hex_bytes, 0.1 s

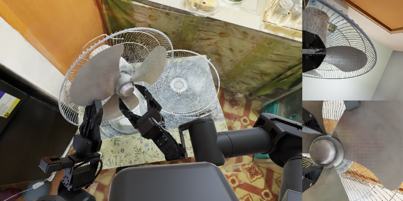R -72 530 229, -58 16 79, 75 -25 61, 65. L -175 493 173, 23 -42 88, 80 -42 -42, 11. Camera 898, 0 94 35, 100 0 0

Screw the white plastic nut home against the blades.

7FB7F580380E7F7560664800800800800800800FFF
